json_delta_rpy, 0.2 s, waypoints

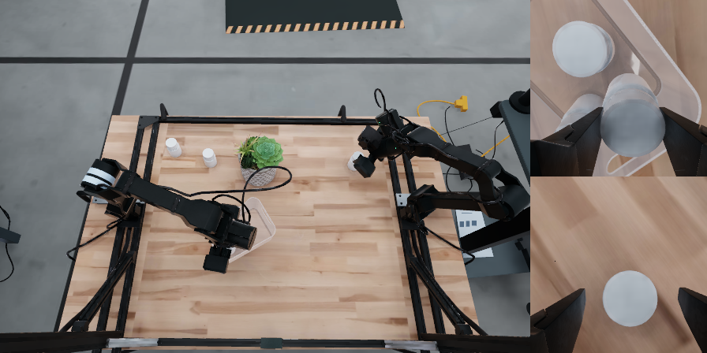R 190 -301 82, 27 39 -88, 82 -58 0, 62. L -117 132 95, -1 -9 -100, -99 17 0, 37. Camera -339 25 1046, 42 -1 -91, 1 -100 1

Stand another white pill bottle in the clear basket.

{"right": {"position": {"x": -0.6, "y": -0.2, "z": -3.3}, "rotation": {"roll": -0.1, "pitch": 0.0, "yaw": -0.3}}, "left": {"position": {"x": 0.2, "y": 0.1, "z": -6.5}, "rotation": {"roll": 0.0, "pitch": 0.0, "yaw": 0.3}, "grip": 0.32}}
